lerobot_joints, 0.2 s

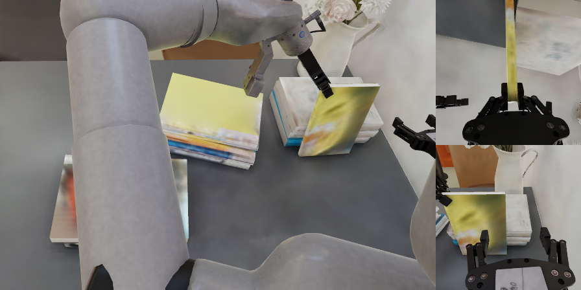R joints 1 21 2 -128 17 53 17, 490 -166 221, 87 39 -30, 42 -91 3, 70. L joints -100 26 113 -65 93 -33 42, 546 10 187, 10 -68 -72, 89 39 -24, 12. Camera -70 197 737, 59 0 -81, 23 -96 17
{"right_j1.pos": 0.7, "right_j2.pos": 20.6, "right_j3.pos": 1.6, "right_j4.pos": -127.7, "right_j5.pos": 17.4, "right_j6.pos": 52.9, "right_j7.pos": 16.6, "right_grip.pos": 100, "left_j1.pos": -99.9, "left_j2.pos": 26.1, "left_j3.pos": 112.7, "left_j4.pos": -64.7, "left_j5.pos": 92.6, "left_j6.pos": -33.4, "left_j7.pos": 42.4, "left_grip.pos": 17}

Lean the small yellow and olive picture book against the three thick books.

{"right_j1.pos": 0.7, "right_j2.pos": 20.6, "right_j3.pos": 1.6, "right_j4.pos": -127.7, "right_j5.pos": 17.4, "right_j6.pos": 52.9, "right_j7.pos": 16.6, "right_grip.pos": 100, "left_j1.pos": -99.8, "left_j2.pos": 26.1, "left_j3.pos": 112.8, "left_j4.pos": -64.7, "left_j5.pos": 92.8, "left_j6.pos": -33.3, "left_j7.pos": 42.4, "left_grip.pos": 0}
